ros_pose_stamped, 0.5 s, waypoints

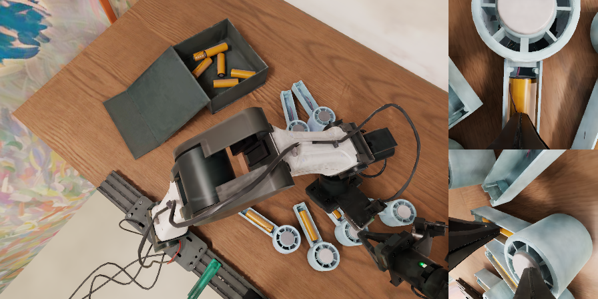R 258 -101 70, 19 66 -73, -21 -70 -68, 0. L 282 -17 43, -13 -41 -91, -96 27 1, 0. Camera 57 118 704, 26 21 -94, 61 -79 -1
right_pose: {position: {x: 0.2576, y: -0.1009, z: 0.0697}, orientation: {x: -0.920, y: 0.136, z: -0.049, w: 0.364}}
right_gripper: {position: 0.0000}
left_pose: {position: {x: 0.2821, y: -0.0171, z: 0.0435}, orientation: {x: 0.589, y: -0.778, z: 0.126, w: 0.177}}
left_gripper: {position: 0.0000}

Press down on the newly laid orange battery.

right_pose: {position: {x: 0.2566, y: -0.1013, z: 0.0651}, orientation: {x: -0.922, y: 0.142, z: -0.040, w: 0.359}}
left_pose: {position: {x: 0.2764, y: -0.0165, z: 0.0369}, orientation: {x: 0.582, y: -0.782, z: 0.116, w: 0.192}}
left_gripper: {position: 0.0004}
